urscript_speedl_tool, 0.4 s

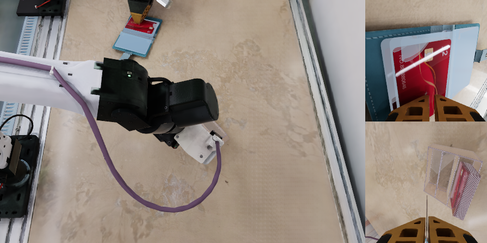R 22 584 295, 38 84 38, -60 54 -58, 0. L -130 727 704, -18 71 -68, -18 -70 -69, 0. Camera 753, 1 90 44, 100 -1 0

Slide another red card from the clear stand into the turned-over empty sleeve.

speedl(in_tool([-0.127, -0.007, 0.034, 0.18, -0.17, -0.17]), a=5) # right
rq_move(255) # right
speedl(in_tool([0.000, 0.000, 0.000, 0.00, 0.00, 0.00]), a=5) # left
rq_move(255) # left
